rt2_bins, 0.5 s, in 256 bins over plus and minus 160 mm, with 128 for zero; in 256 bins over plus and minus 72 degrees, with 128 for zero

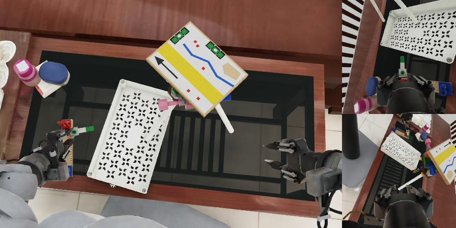R 367 -136 316, 10 53 -84, 74 53 42, 34. L 237 374 102, 63 8 -77, -68 -42 -60, 23. Camera 120 -5 1193, 26 12 -96, 43 -90 0

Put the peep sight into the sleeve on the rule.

0 128 128 128 128 128 128 157 102 123 139 169 132 92 255
